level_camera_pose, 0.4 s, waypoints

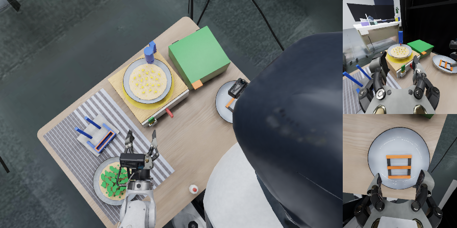R 280 1076 261, -30 91 27, 65 -1 76, 97. L -90 901 125, 2 0 100, 100 0 -2, 63. Camera 1134, 0 98 20, 100 0 0
R570769315470591527565499576097 L478725281502500600600500498063

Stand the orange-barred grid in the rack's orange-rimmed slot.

R568779316470591527565499576097 L478725281502500600600500498064
